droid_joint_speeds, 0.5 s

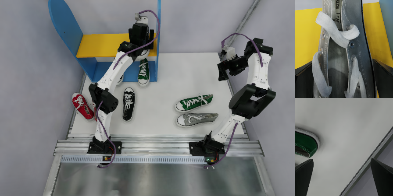R joints -23 112 115 -75 -22 -50, 398 -433 187, 39 23 -89, 50 -86 -1, 85. L joints -30 125 137 -36 -23 -8, 554 69 315, 93 -7 -37, -8 -100 -1, 80. Camera -110 24 859, 47 3 -88, 0 -100 -3

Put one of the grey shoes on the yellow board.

[0.00, 0.00, 0.00, 0.00, 0.00, 0.00, 0.00, 0.00, -0.01, -0.03, 0.02, 0.00, 0.00, 0.00]
